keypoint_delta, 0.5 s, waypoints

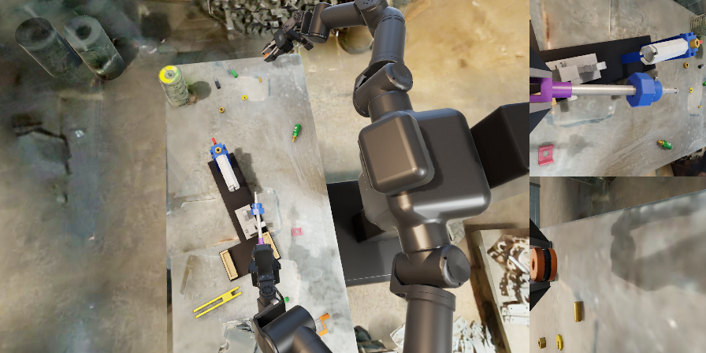R 9 1149 919, -70 70 -18, 23 -2 -97, 29. L -8 1012 94, -9 72 69, 99 0 12, 22. Camera 1220, 0 95 31, 100 0 0

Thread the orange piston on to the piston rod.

R486421404513498437499491495 L501500499478500498522500503
